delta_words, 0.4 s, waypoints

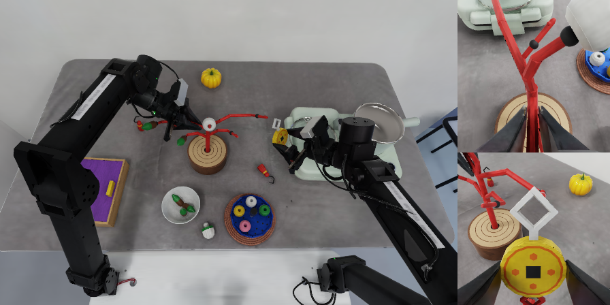R 168 557 334, -68 49 55, 64 2 77, 54. L -64 573 384, 77 64 -8, -10 0 -100, 8. Camera 770, 4 89 46, 100 -4 0

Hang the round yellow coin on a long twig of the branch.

R left 8 up 2 away 13 tipaway 1 cw 1 tipright 1 close 11 L left 2 down 9 tipnear 1 tipleft 3 close 8
